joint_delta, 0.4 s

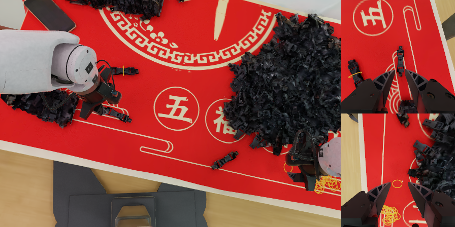R joints -37 16 -7 -111 3 9 46, 187 -473 49, 1 3 -100, 99 -11 1, 46. L joints -8 -63 45 -92 -42 14 -39, 366 75 47, -11 -23 -97, -91 42 0, 35. Camera 139 -4 851, 25 -13 -96, -3 -99 12

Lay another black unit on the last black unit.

R495507496501491501496499 L497507502492506494502501
